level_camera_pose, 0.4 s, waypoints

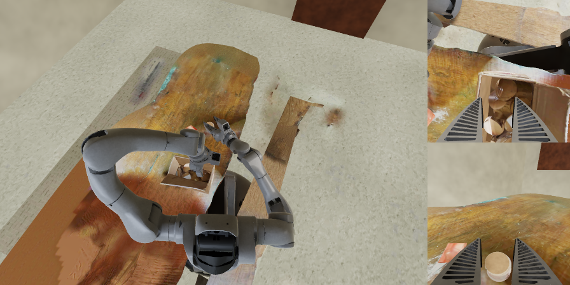R -14 1192 857, -49 36 80, 85 -1 53, 60. L -49 1105 516, 6 99 14, -16 15 -98, 56. Camera 1259, 1 86 51, 100 -1 0
R496798464451536580585499553060 L488776379506599514484515402056

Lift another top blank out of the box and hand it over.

R497798464451536580585499552061 L492783376506599512479513403056
